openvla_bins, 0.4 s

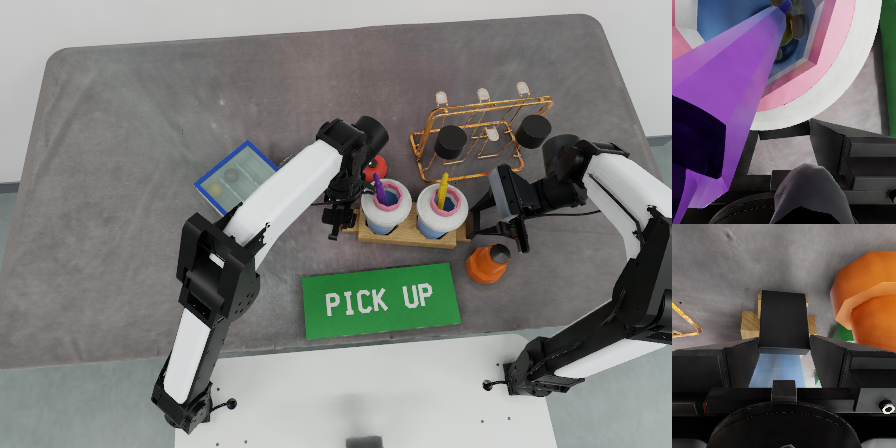R 277 -7 785, -61 31 73, 5 93 -36, 45. L 18 -27 795, 4 36 93, -21 91 -35, 45. Camera 796, -1 -35 -94

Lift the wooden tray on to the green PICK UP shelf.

128 126 122 128 128 128 75 127 126 122 128 128 128 74
